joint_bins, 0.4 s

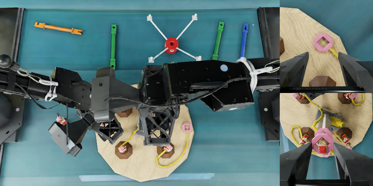R joints 7 14 -19 1 85 6, -53 -7 243, -1 16 -99, 100 1 -1, 29. L joints -4 12 23 -9 62 134, -52 124 55, -12 12 -99, 70 71 0, 41. Camera -160 12 775, 28 -1 -96, 0 -100 1

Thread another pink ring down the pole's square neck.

128 128 135 128 121 128 70 128 128 128 128 128 128 153
